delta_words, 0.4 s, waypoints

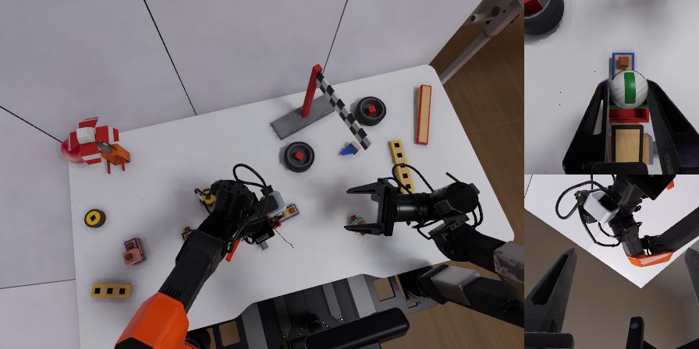R 184 605 97, -100 3 -2, 3 56 -83, 79. L 31 690 107, 64 70 31, 44 0 -90, 27. Camera 823, 0 96 28, 100 0 0

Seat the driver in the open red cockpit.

R right 0 tipaway 0 open 1 L left 2 down 11 near 3 tipaway 0 close 27
